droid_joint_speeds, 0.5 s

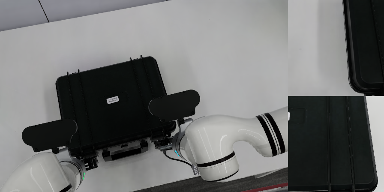R joints 58 110 -158 -90 35 75 95, 294 -51 96, 31 2 -95, 8 -100 0, 61. L joints -27 -97 143 106 -20 -80 -74, 278 185 93, 30 3 -95, 8 -100 0, 46. Camera 115 58 842, 38 -7 -92, -18 -98 0

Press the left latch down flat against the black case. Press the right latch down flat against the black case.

[-0.01, 0.00, -0.01, -0.06, -0.02, 0.05, 0.04, 0.00, 0.02, 0.00, 0.02, 0.05, 0.03, -0.03, -0.02, 0.25]
